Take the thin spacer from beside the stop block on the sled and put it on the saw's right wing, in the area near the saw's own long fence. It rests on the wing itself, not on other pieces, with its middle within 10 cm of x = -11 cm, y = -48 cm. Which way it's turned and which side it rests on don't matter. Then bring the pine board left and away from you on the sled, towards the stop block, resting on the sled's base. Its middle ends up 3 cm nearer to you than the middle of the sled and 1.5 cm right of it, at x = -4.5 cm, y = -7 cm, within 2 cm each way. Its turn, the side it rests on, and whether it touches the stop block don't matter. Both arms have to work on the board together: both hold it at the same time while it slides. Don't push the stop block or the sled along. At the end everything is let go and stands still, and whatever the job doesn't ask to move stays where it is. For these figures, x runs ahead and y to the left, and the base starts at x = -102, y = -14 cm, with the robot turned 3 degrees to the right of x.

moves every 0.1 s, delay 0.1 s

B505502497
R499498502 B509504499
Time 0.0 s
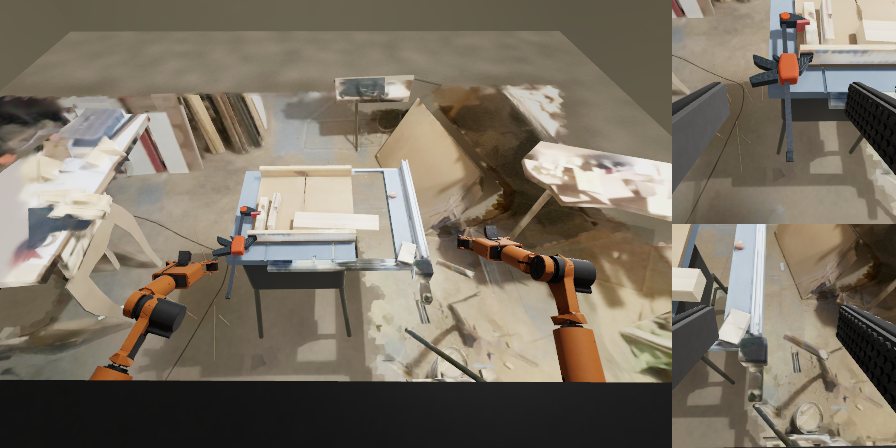C552 R602697390501570572600498501073e606650254 L404706375499568573600500501073e399653237 E500552

R499498502 B514506501
R500498501 B517508501
B518509502
B518509501
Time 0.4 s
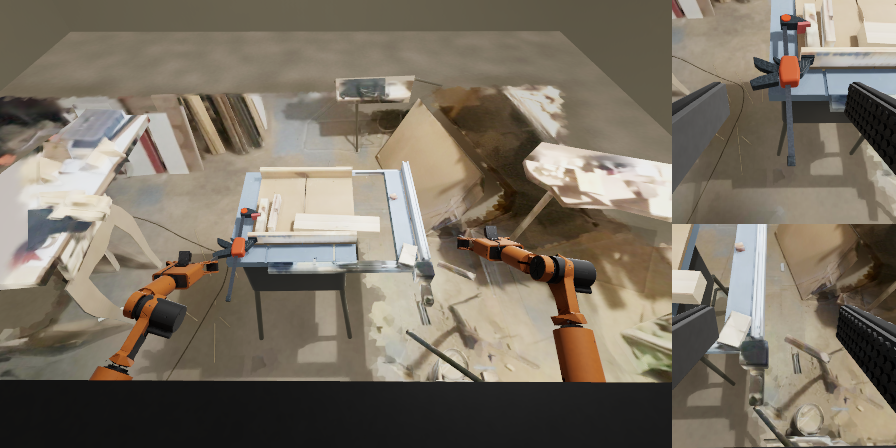C552 R599693391502570572600498499073e602647255 L401703380500568573600500500073e395649241 E500552

B518509501
B518509501
B518509502
B518508502
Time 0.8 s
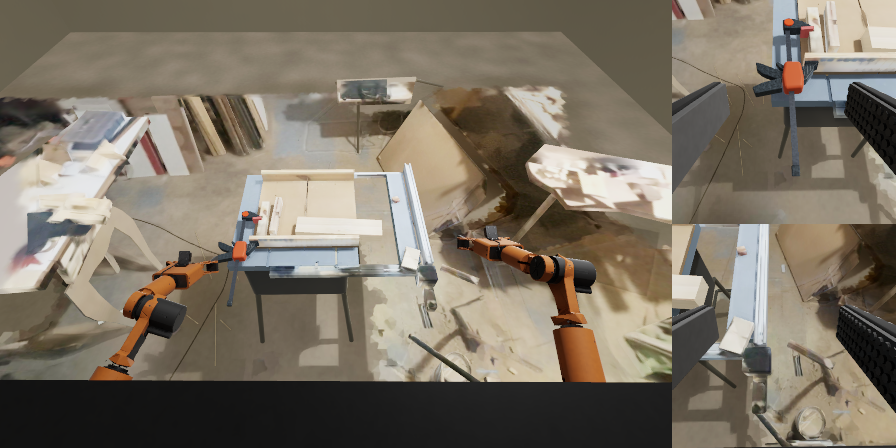C551 R601694394501570572600498501073e605648258 L402704380499568573600500501073e398651242 E500552

B518508501
B518508502
B518509502
B518509502
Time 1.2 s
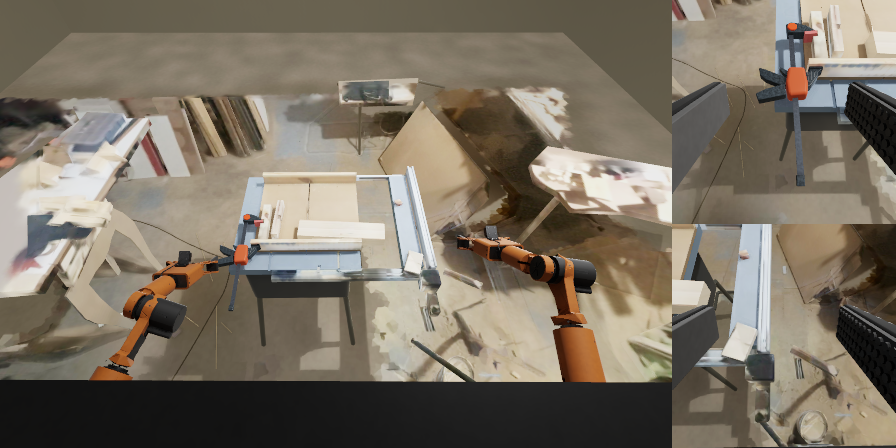C552 R606696390502570572600498500073e609649253 L408705377500568573600500501073e402652239 E500552

B518509502
B518509502
B518509502
B518509501
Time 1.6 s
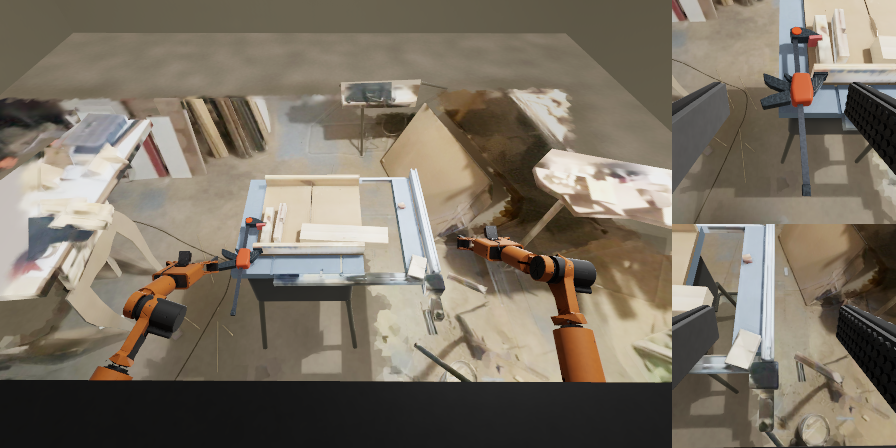C552 R601692391501570572600498500073e605646255 L403702378499568573600500501073e398648240 E500552

B518509501
B518509502
B518509502
B519509502
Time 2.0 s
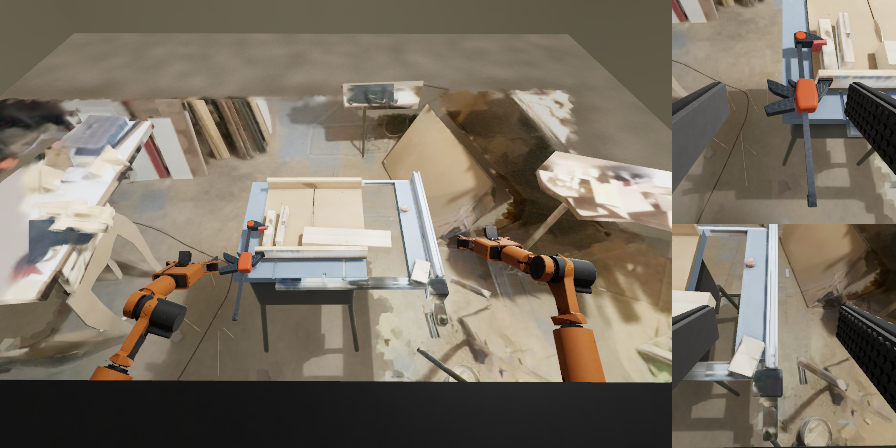C552 R605695389501570572600498500073e609648253 L407704375499568573600500501073e402651237 E500552

B519508502
B519508502
B518508502
B518509502
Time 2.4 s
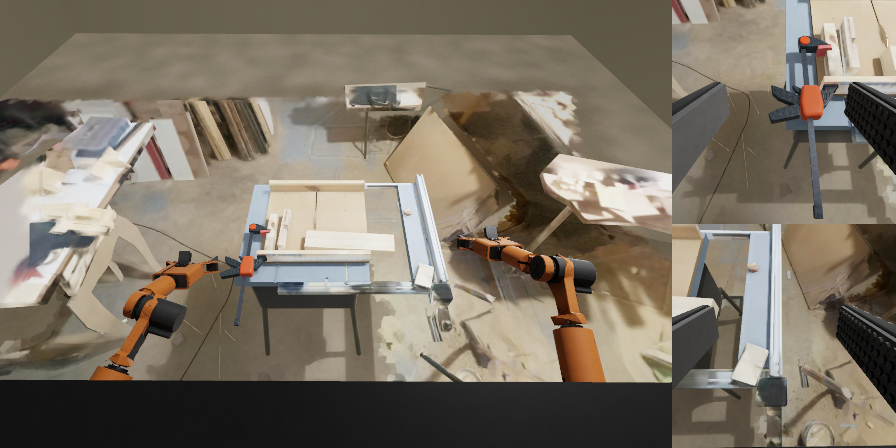C552 R597693387502570572600498500073e600646251 L399702375500568573600500501073e394649236 E500552

B518509502
B518509502
B518509501
B518509502
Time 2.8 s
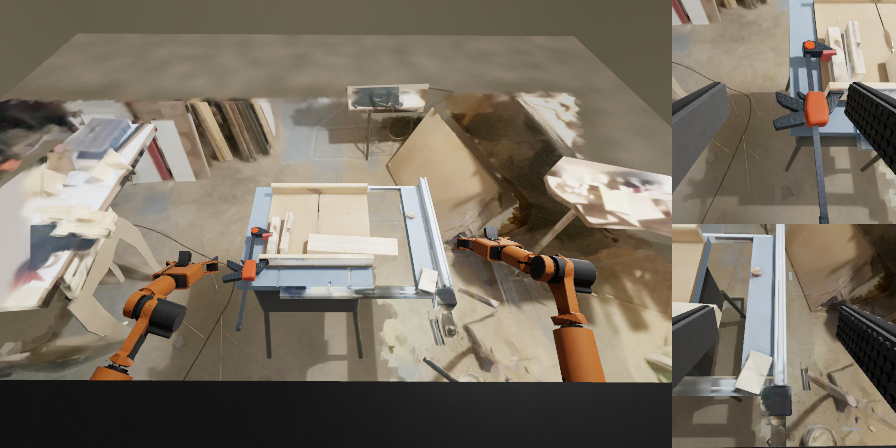C552 R600693389501570572600498501073e604647252 L402703375499568573600500501073e397649236 E500552

B518509502
B518509502
B518509502
B518509502
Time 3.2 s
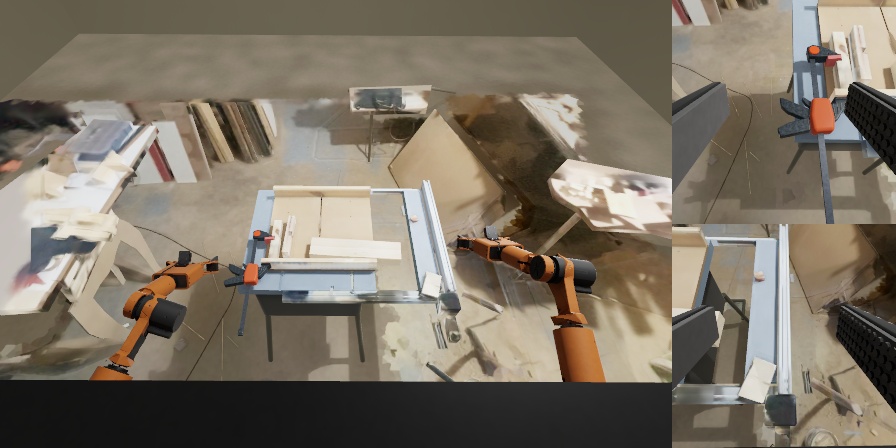C552 R602695394501570572600498500073e605649257 L403705381500568573600500501073e399652242 E500552

B518509502
B518508502
B518508501
B518508501
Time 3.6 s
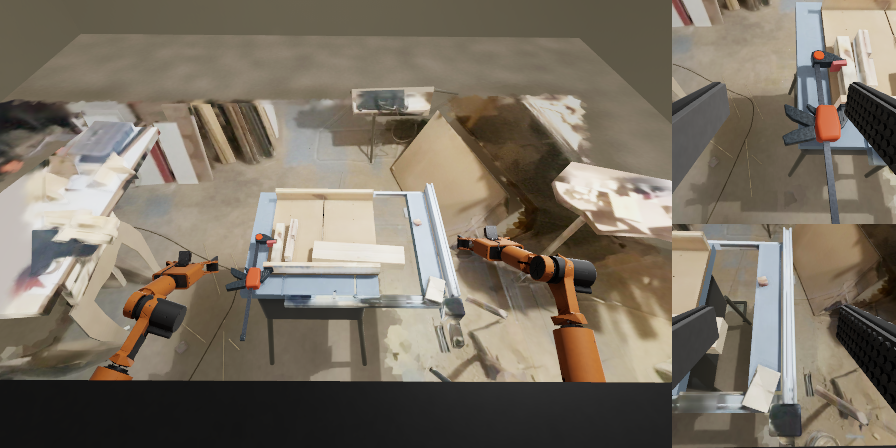C552 R601693390502570572600498500073e604647254 L403702377500568573600500501073e398649239 E500552

B518509502
B518509502
B518509502
B519509502
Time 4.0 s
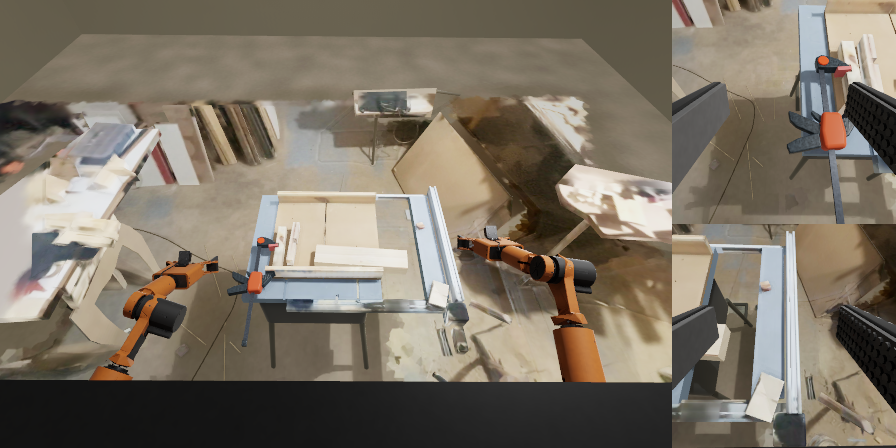C552 R602696389502570572600498500073e605649253 L404705377500568573600500501073e399652238 E500552

B519509502
B519509502
B518509502
B518509502
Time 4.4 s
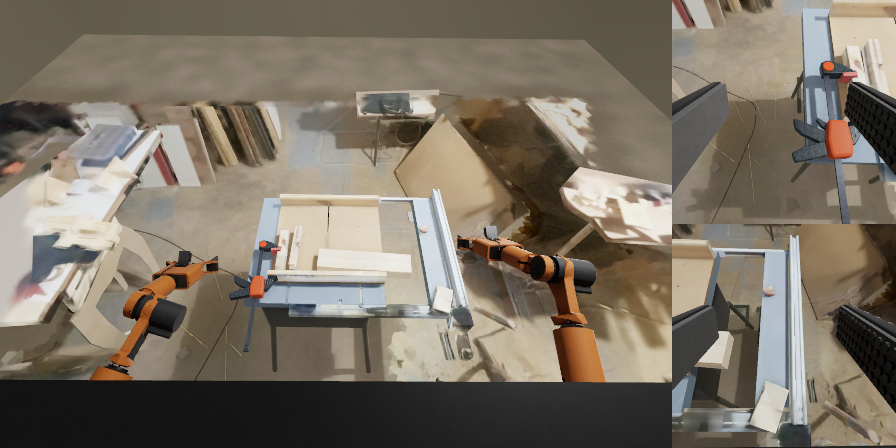C552 R600694392501570572600498501073e604648255 L402704378499568573600500501073e398651239 E500552

B518509502
B518509501
B518508501
B518508502
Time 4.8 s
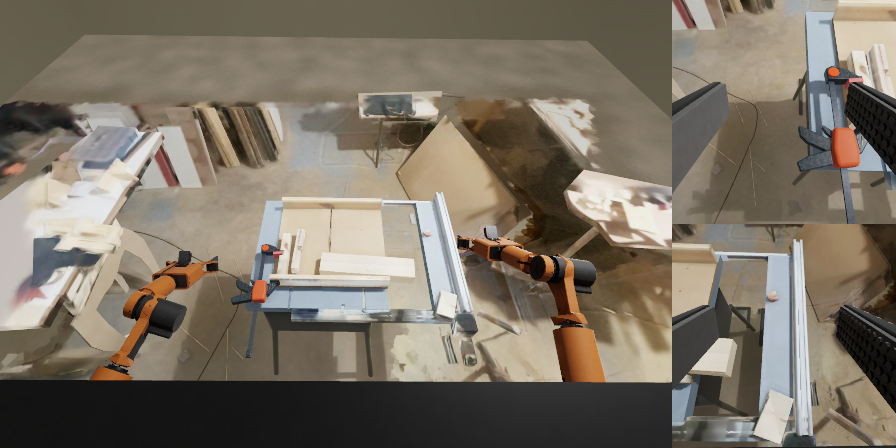C552 R602696388502570572600498499073e604649251 L404705377500568573600500500073e398652238 E500552

B518508502
B518509502
B518509502
B518509502
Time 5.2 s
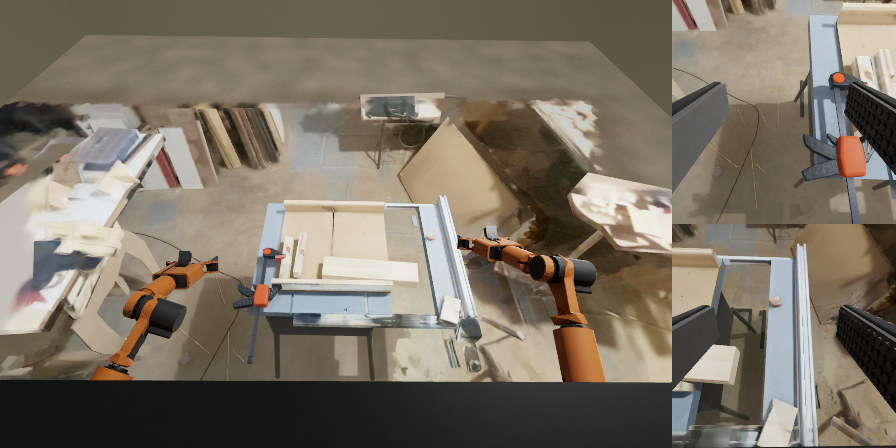C552 R598695391502570572600498500073e602649255 L400705379500568573600500501073e395652240 E500552

B518509502
B518509502
B518509502
B519509501
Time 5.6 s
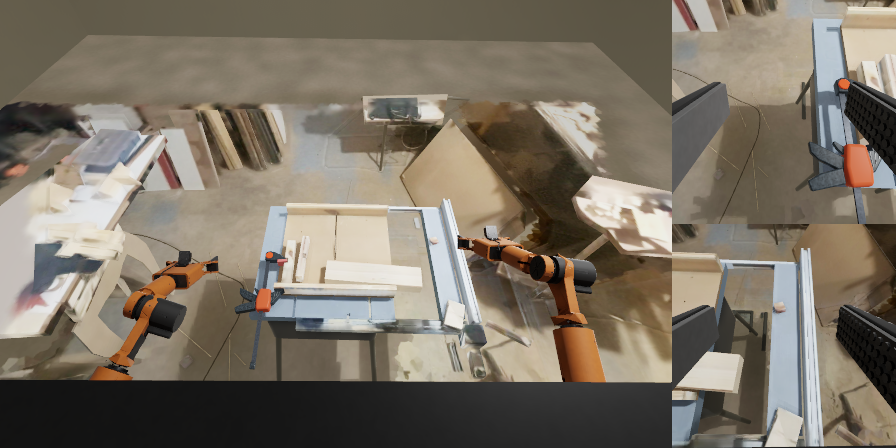C553 R602697386502570572600498500073e605650250 L404706374500568573600500500073e399653235 E500552

B519509501
B519508502
B518508502
B518508502
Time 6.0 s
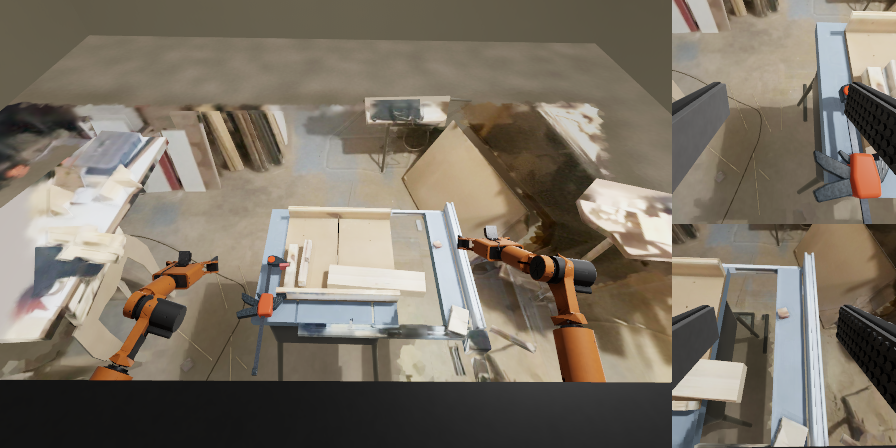C552 R602697389502570572600498499073e604651252 L403707377500568573600500500073e398653239 E500552

B518509502
B518509502
B518509502
B518509502
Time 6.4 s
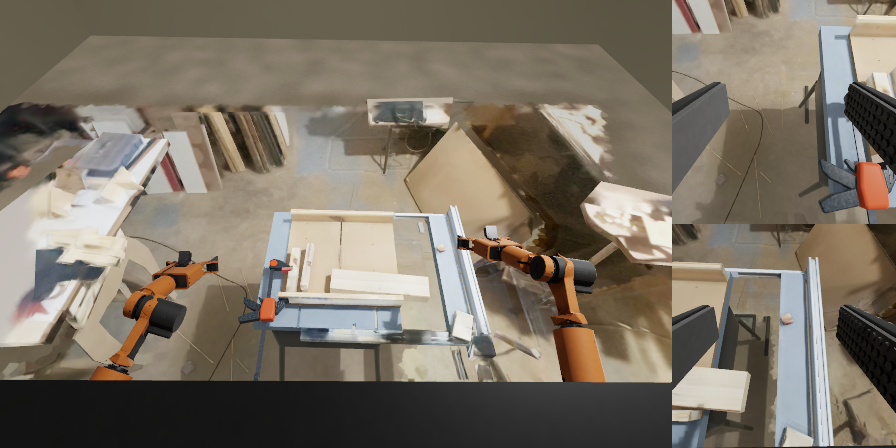C552 R602695391502570572600498500073e605648255 L404704379500568573600500500073e398651240 E500552

B518509502
B518509502
B518509502
B518509501
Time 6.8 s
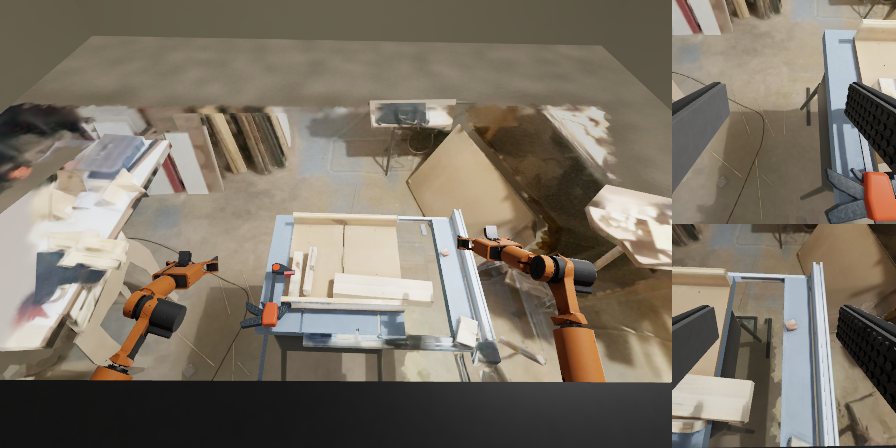C552 R602695386502570572600498499073e605648250 L404704375500568573600500500073e398651236 E500552

B518508501
B518508502
B518508502
B518509502
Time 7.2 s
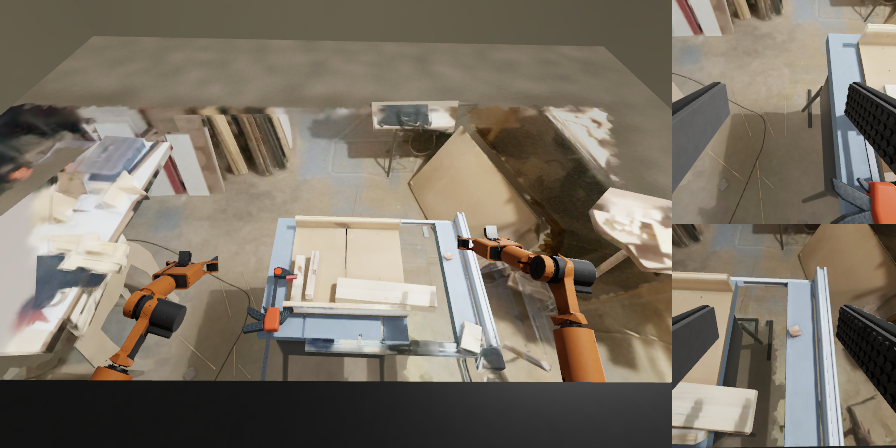C552 R597693388501570572600498500073e601646252 L399702374499568573600500501073e395649236 E500552

B519509502
B519509502
B519509502
B518509502
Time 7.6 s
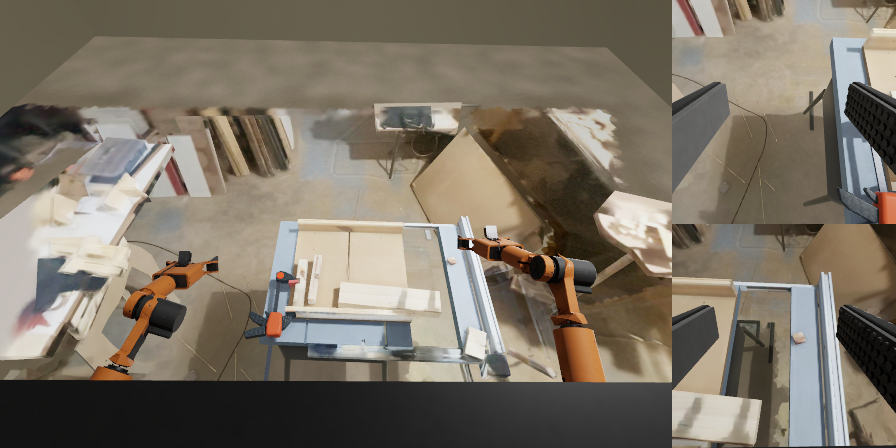C552 R601694392501570572600498500073e605648255 L403704378499568573600500501073e399651239 E500552

B518509502
B518509501
B518509502
B518508502
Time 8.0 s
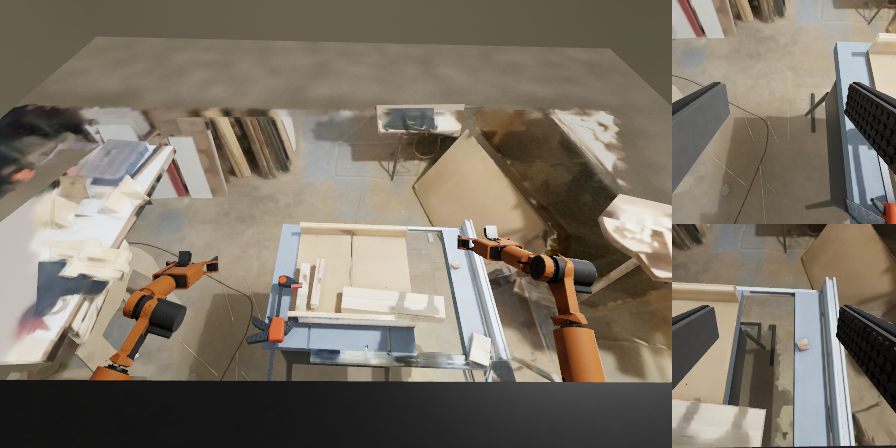C553 R604695384502570572600498500073e607648248 L406704371500568573600500501073e400651233 E500552

B518508502
B518508502
B518509502
B518509502
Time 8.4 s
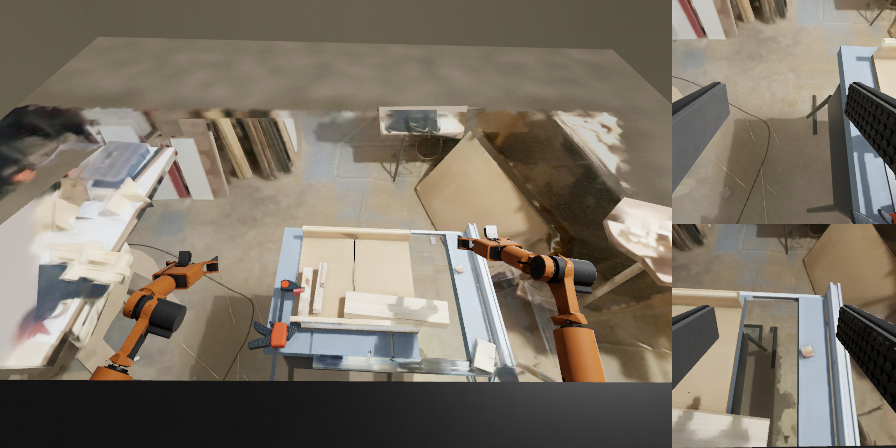C552 R601694392501570572600498500073e604648255 L403704379500568573600500501073e398651240 E500552

B519509502
B519509501
B519509502
B518509502
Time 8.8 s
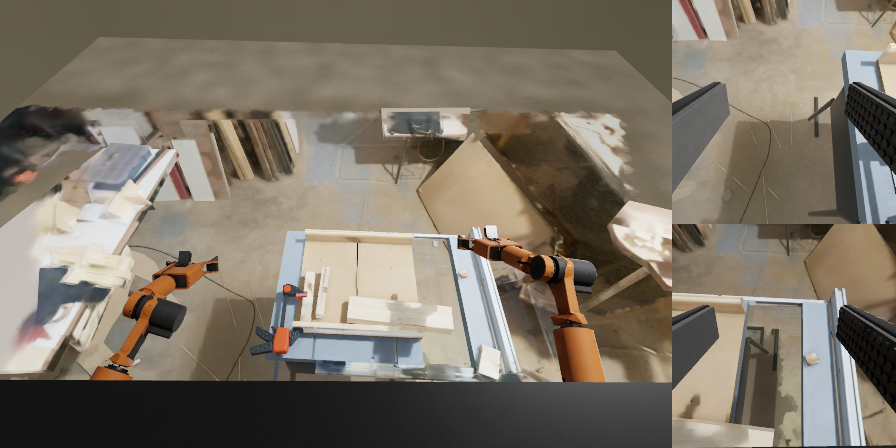C552 R601696392501570572600498501073e605650255 L403706377499568573600500501073e399652238 E500552

B518509502
B518509502
B518508502
B518508502
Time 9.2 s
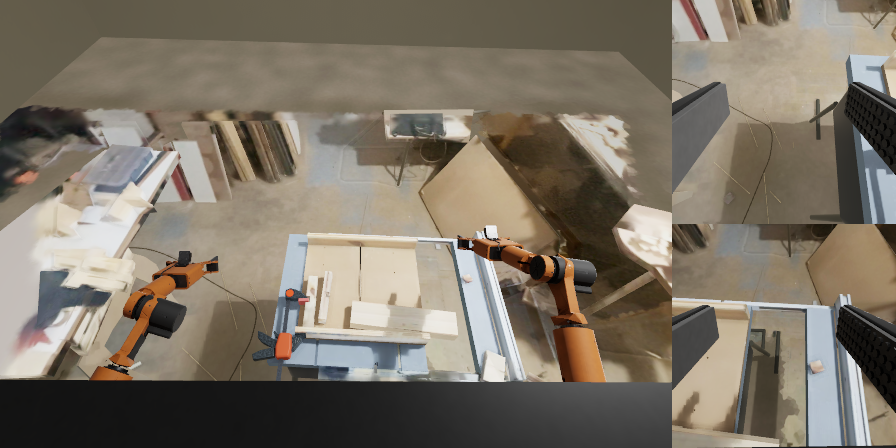C551 R603692393501570572600498500073e606645257 L405701380499568573600500501073e400648241 E500552

B518508501
B518509501
B518509502
B518509502
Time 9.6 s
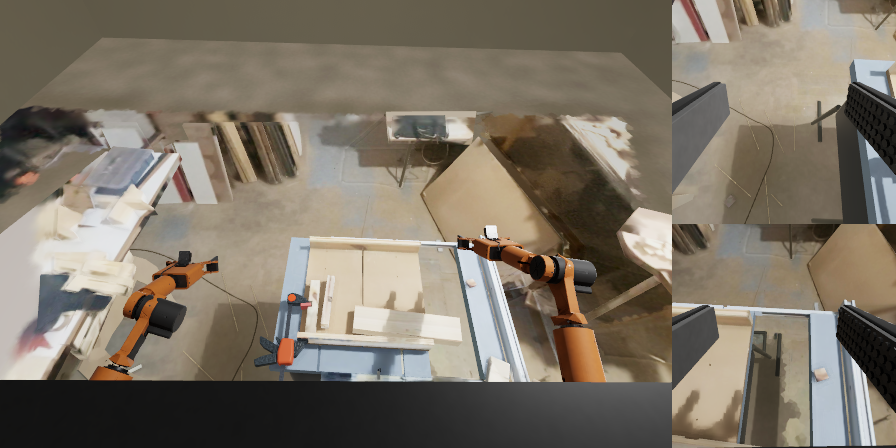C552 R600695390502570572600498500073e604649254 L402705378500568573600500501073e397652239 E500552

B518509502
B518509502
B514507501
B510505501
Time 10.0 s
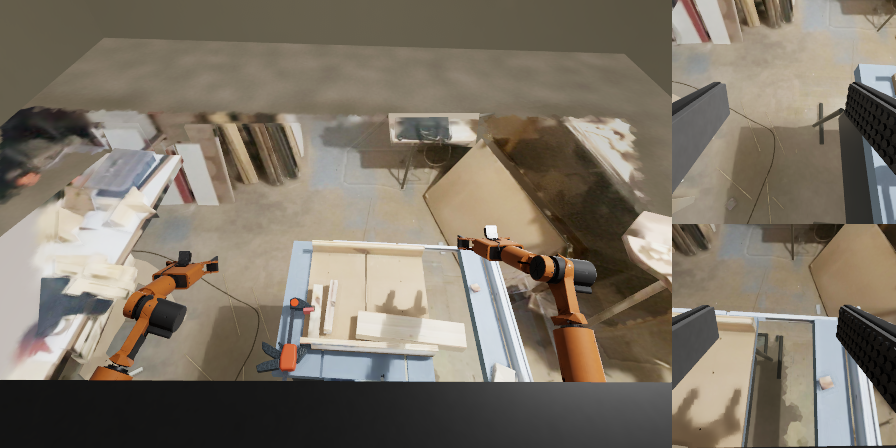C552 R605693392501570572600498501073e609647255 L407703378499568573600500501073e403650239 E500552

B505503501
hold
hold
hold
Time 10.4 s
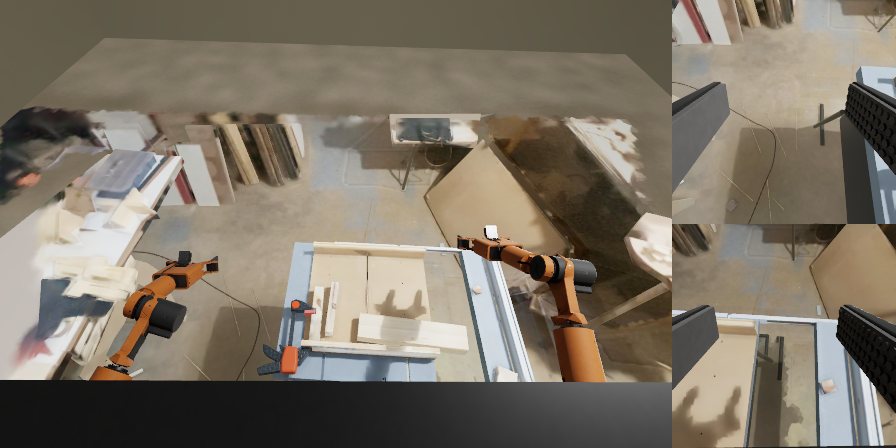C552 R604695391501570572600498500073e607648255 L406704377499568573600500501073e401651238 E500552

R492503500499500501500e498500502
R470511500497499504500e492500505
R441520499495497508500e485500510
R415528494492496511500e479499514
R396532488490496512500e474498518
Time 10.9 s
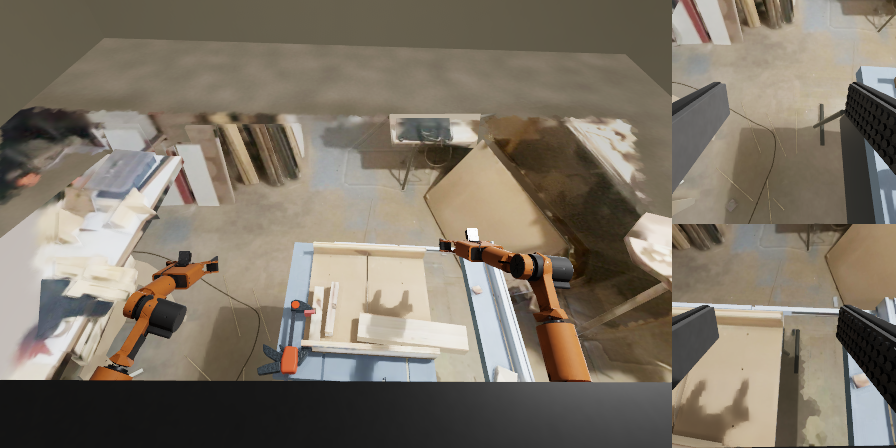C552 R581703389491575566600509503073e601648259 L406704377499568573600500501073e401651238 E500552

R383533480488495512500e469496521
R378533470486495510500e466494524
R383531462485496507500e464491526
R394529456486496503500e463489526
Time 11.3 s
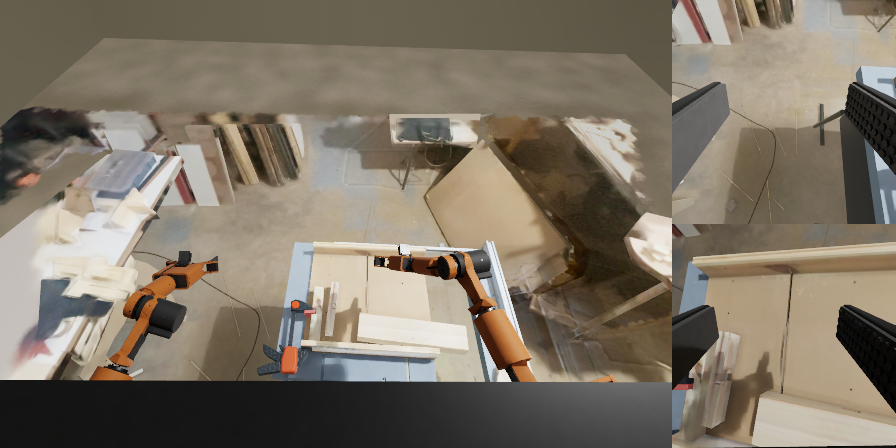C552 R530718376476584548597525504073e588645268 L406704377499568573600500501073e401651238 E500552

R411528454488497499500e463486525
R431526457490499495500e464484524
R452522465493501492500e465482523
R471518476496502490500e467481520
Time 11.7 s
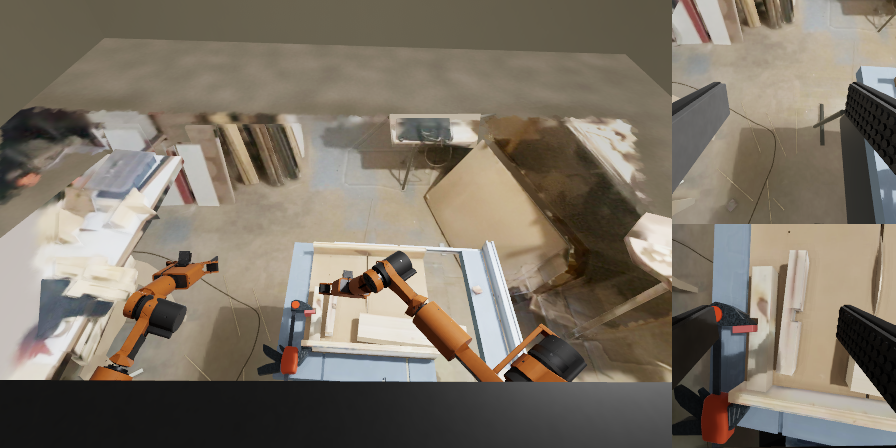C552 R499731358481592534598520499073e573639278 L406704377499568573600500501073e401651238 E500552

R487513488500504489500e470481518
R499507499503505489500e474482515
R506502507504505490500e478483513
R509498512505505492500e482486510
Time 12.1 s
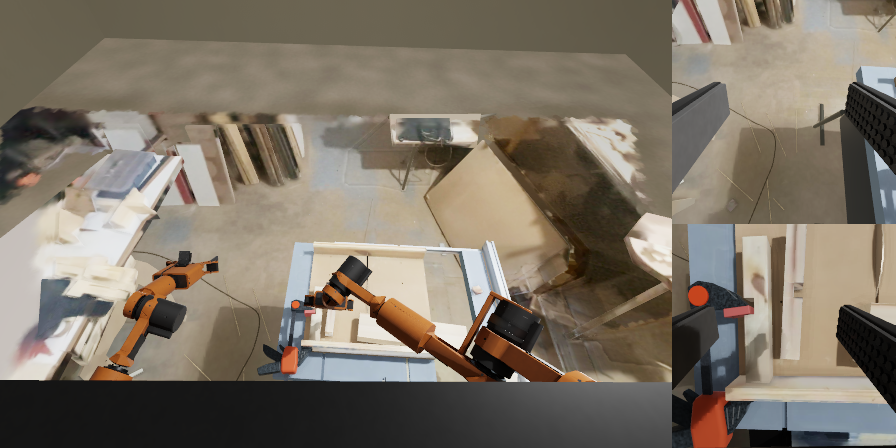C552 R498735356499593536600505491073e562632285 L406704377499568573600500501073e401651238 E500552

R508496513505503494500e488490507
R505496508503502497500e493494504
R501498503e497498501
hold
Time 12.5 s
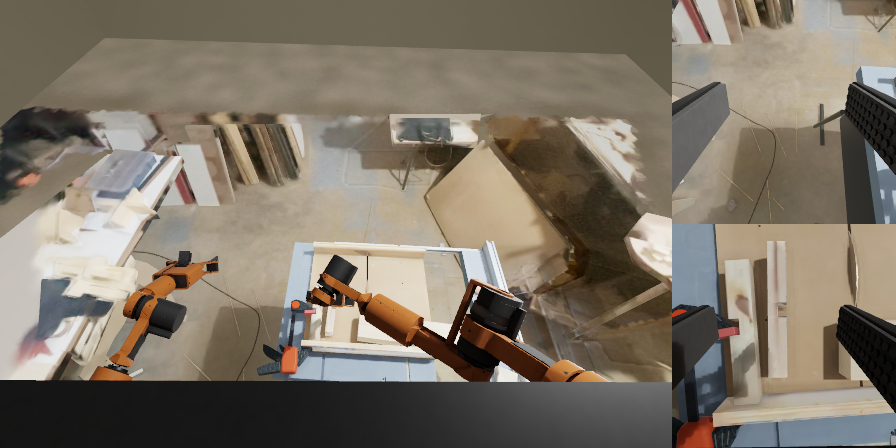C552 R500734359505591540599500488073e557629287 L406704377499568573600500501073e401651238 E500552

hold
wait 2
R500515501500500500466
R500529501500500500466
R498528500500500500476
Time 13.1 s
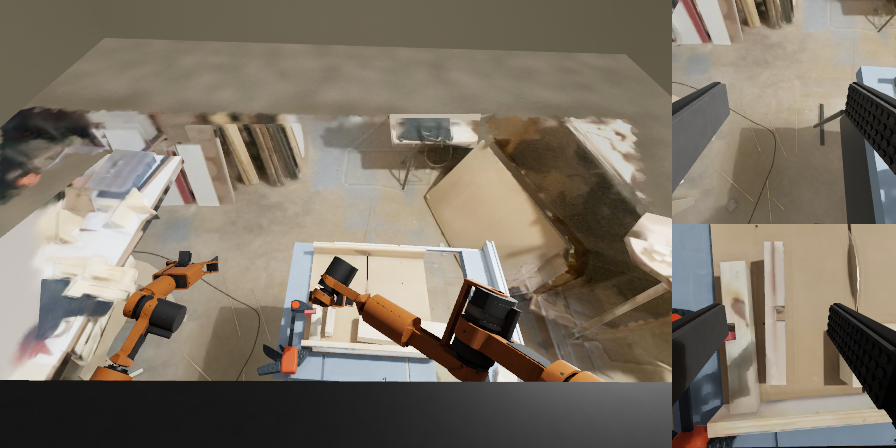C552 R501740360506591541599500487044e554629287 L405704377499568573600500502073e401652238 E500552

R499519501500500500495 L501503500
R499516501
R499517501e494519493 L500495500
R499517501e494519492 L500496500
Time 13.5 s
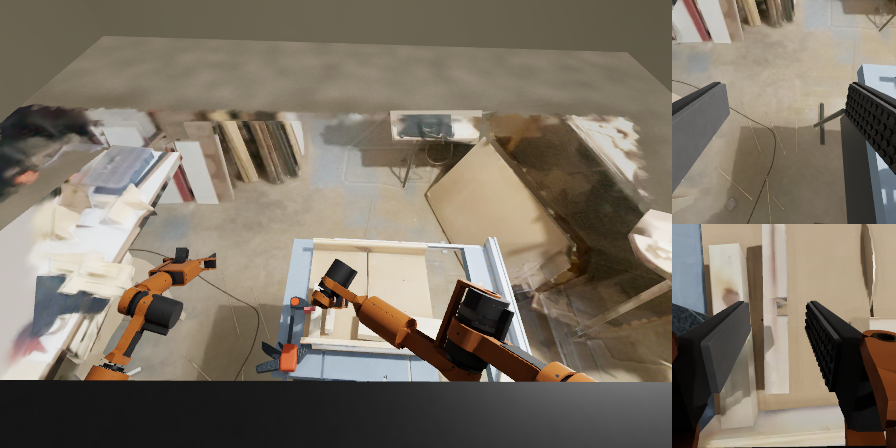C552 R498740359505591541599500488038e550628284 L403700373498568573600500502073e399652236 E500552

R500514499 L500495500
R500511499 L500494499
R500509500 L500492499
R500508501 L500495500
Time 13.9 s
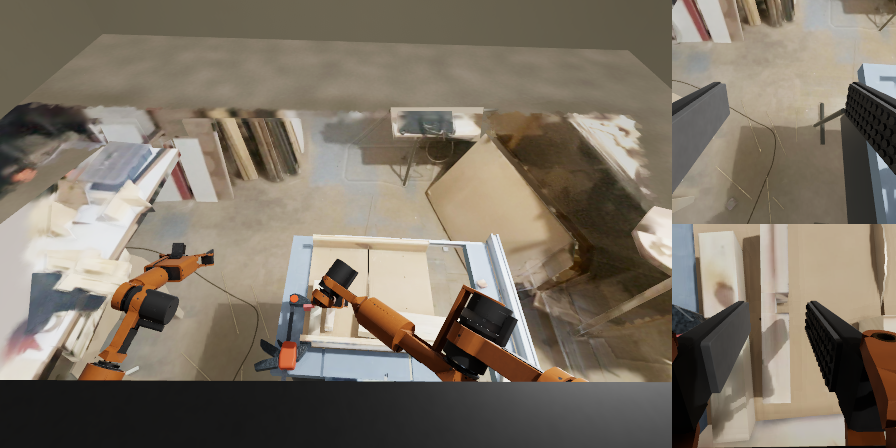C552 R495736359505591541599500488038e546624282 L400690374499568573600500502073e396647237 E500552

R499505500 L500494500
R500507500 L500496500
R500506500 L500496500
R501506500e498503496 L500498500
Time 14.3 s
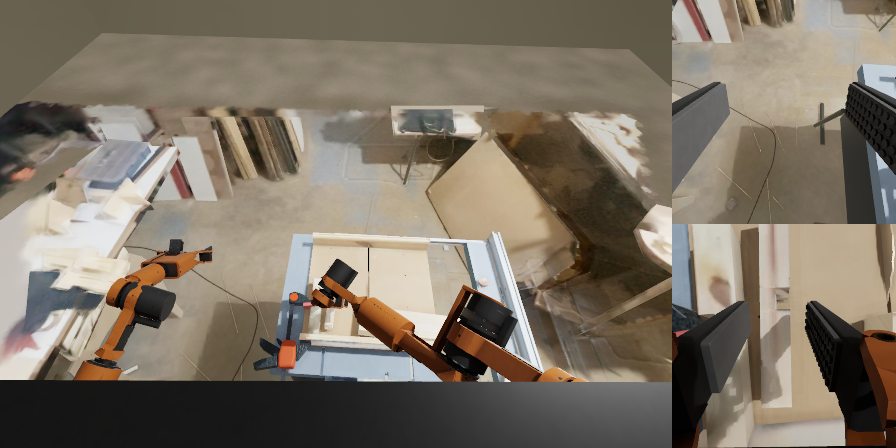C552 R500740358505591540599500487038e550628282 L406691375499568573600500501073e400651239 E500552

R500504500 L500496500
R499503499 L500497500
Le500498499
hold
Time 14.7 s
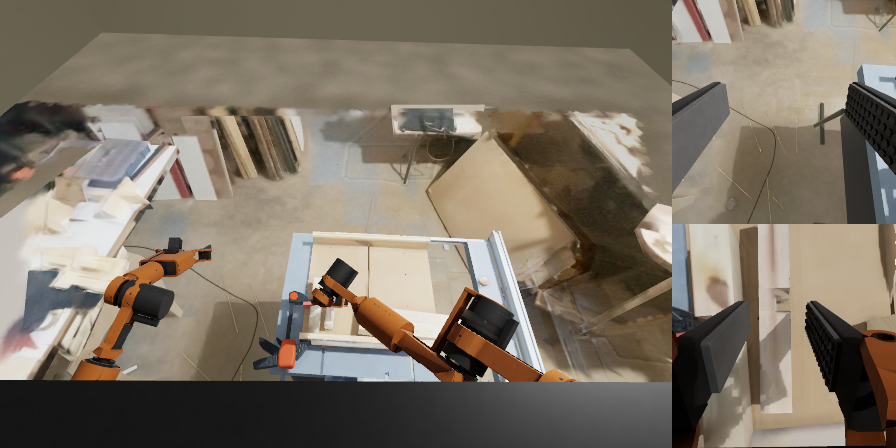C552 R499736360506591540599500487038e548625282 L404686376499568573600500501073e398648240 E500552

Le500496499
Le500496499
Le500496499
Le501496498
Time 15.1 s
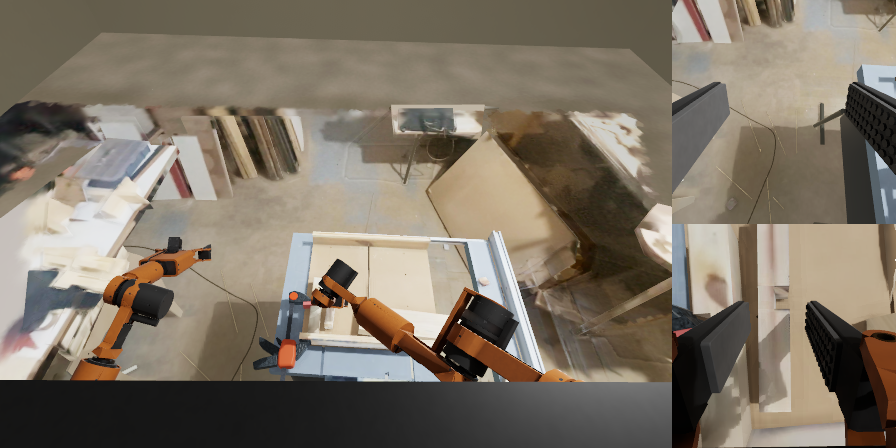C552 R499736359506591540599499487038e548625282 L404686376499568573600500501073e398648240 E500552

Re499496499 Le501496498
Re499496498 Le500496498
R499506500
R498511499
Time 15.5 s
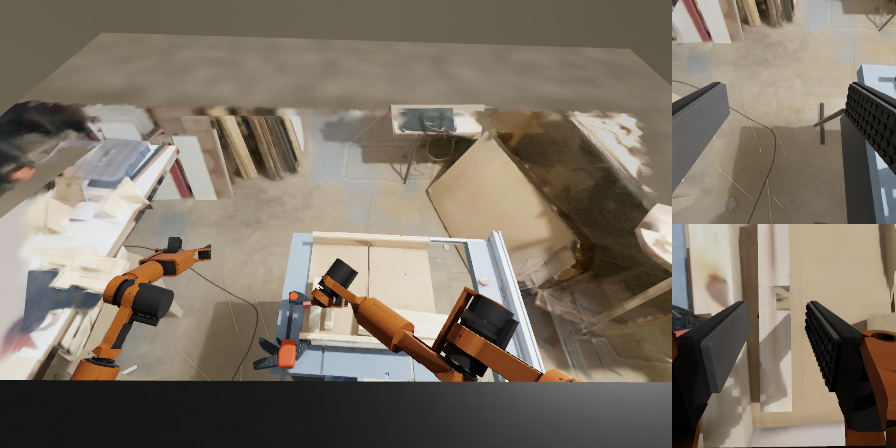C552 R499737360506591540599500487038e548626282 L404685376499568573600500501073e397650241 E500552

R498513499
R499512500
R500510500
R500505500e499502499 L500496499e500502501
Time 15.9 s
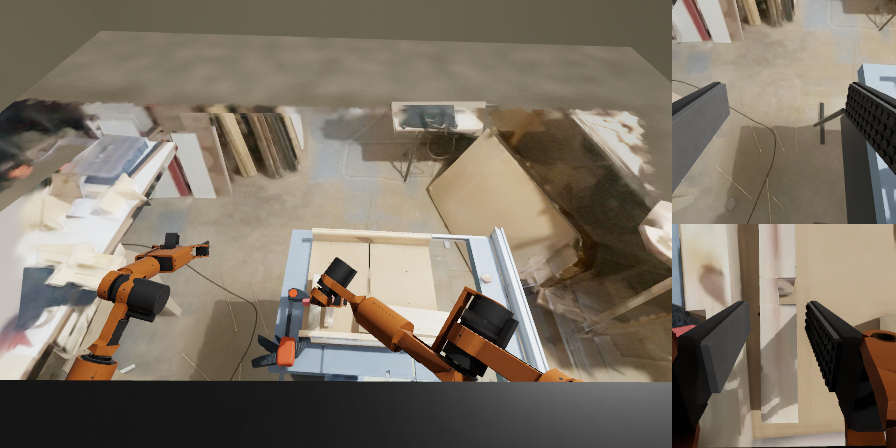C552 R491738361505591541599500487038e542627284 L398684377499568573600500501073e391651243 E500552

R500504500 L500495499
R500505500 L500496500
R500506500 Le500502502
R500506500 L500498500
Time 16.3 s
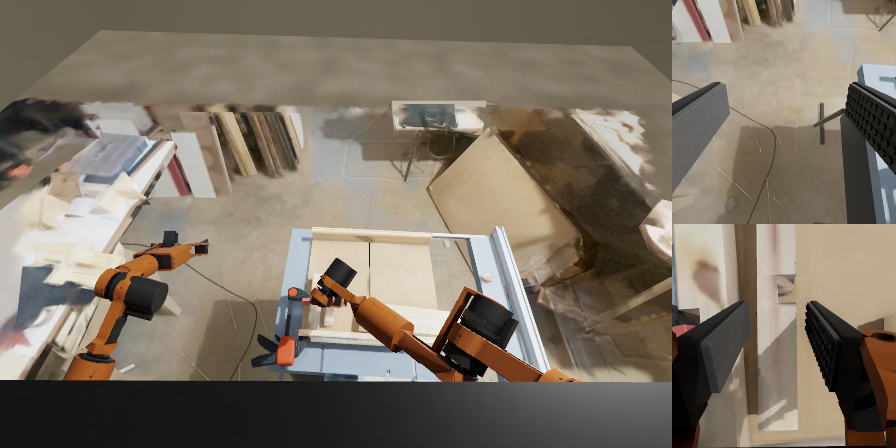C552 R498738356505591541599500488038e548627279 L404682372499568573600500502073e397651238 E500552

R500506500
R500505501
L500498500
L500498500
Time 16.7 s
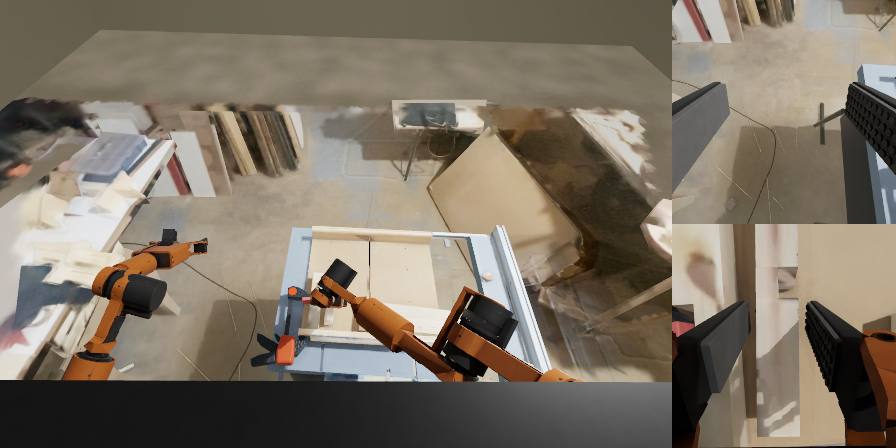C552 R498738355505591540599500488038e548627279 L404680371499568573600500502073e397650238 E500552

hold
hold
hold
hold
R499501500500500500480
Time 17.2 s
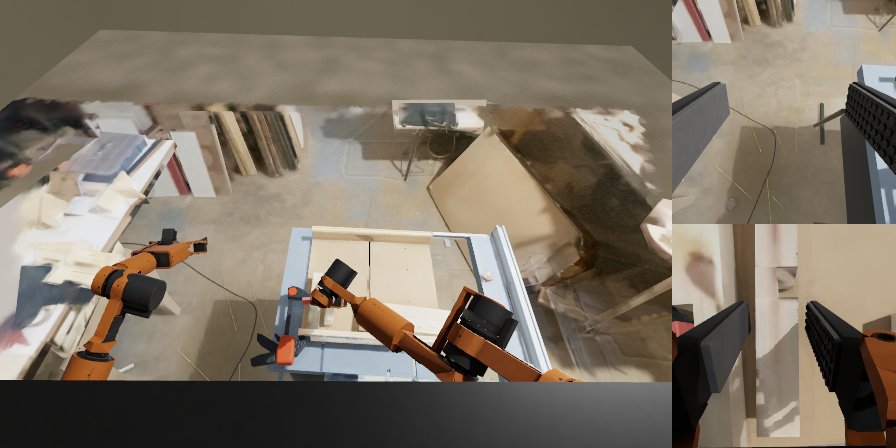C552 R498738355505591540599500488038e548627279 L404679372499568573600500502073e397650239 E500552

R499500500500500500480
R500500500500500500488
R500501500500500500494
R500501500500500500494
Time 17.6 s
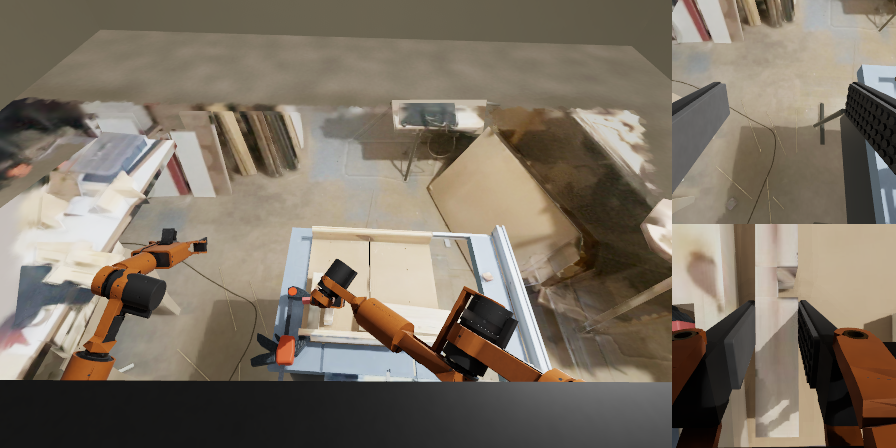C552 R498738355505591541599500488024e549628279 L404679372499568573600500502073e397650239 E500552

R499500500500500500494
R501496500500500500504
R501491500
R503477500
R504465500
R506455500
